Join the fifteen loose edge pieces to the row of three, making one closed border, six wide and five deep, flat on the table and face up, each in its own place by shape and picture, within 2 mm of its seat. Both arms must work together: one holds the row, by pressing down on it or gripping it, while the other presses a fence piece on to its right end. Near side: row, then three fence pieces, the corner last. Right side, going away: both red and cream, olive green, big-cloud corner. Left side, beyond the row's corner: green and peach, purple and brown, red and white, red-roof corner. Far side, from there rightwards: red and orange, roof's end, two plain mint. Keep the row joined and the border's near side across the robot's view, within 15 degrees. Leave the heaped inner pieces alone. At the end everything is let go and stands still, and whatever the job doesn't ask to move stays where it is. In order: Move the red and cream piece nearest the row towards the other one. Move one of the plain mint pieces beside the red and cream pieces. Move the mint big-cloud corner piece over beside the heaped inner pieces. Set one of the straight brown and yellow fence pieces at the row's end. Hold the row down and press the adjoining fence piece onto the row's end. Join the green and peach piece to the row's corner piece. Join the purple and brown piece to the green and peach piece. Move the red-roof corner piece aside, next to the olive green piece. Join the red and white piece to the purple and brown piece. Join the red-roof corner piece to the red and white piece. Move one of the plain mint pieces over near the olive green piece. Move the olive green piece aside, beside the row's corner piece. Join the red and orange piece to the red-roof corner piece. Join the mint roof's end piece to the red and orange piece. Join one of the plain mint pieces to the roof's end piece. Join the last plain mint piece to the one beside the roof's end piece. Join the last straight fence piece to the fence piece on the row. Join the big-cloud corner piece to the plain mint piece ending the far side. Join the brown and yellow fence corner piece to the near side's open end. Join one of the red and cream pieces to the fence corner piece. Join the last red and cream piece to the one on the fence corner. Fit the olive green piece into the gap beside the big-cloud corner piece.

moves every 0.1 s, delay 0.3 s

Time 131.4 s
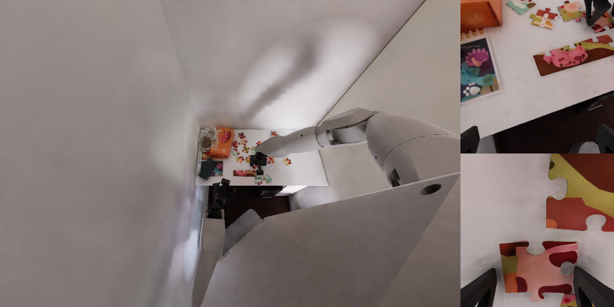C565 R545746346502600500400502500055e610608322 L493717303526564572594501465089e485648161 E462565

R497500499500500501492
R497500499500499501495
R497500499500499501495
R496494502500500501506
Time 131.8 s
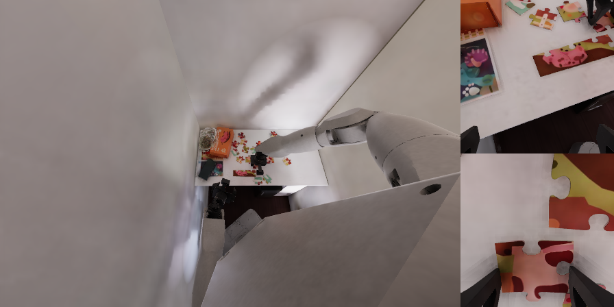C565 R545746346502600500400502500052e610608322 L493717303526564572594501465089e485648161 E462565

R494488505
R505481507
R515476508500502500500
R523486511501503499500
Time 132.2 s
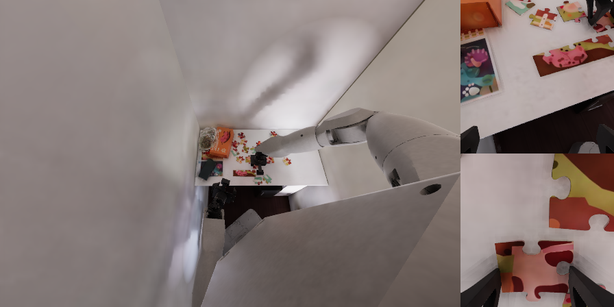C565 R544745345501600500400501499052e611607323 L493717303526564572594501465089e485648161 E462565

R521498511501503499500
R514504507
R506503501
R502504500
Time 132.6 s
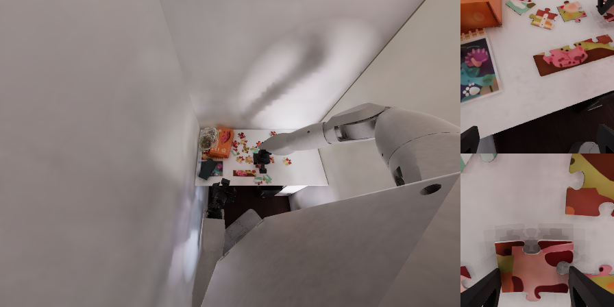C565 R551740348502600500400502502052e615604323 L493717303526564572594501465089e485648161 E462565

R500505502500501499500
R500505502
R498505500500501500500
R500506499
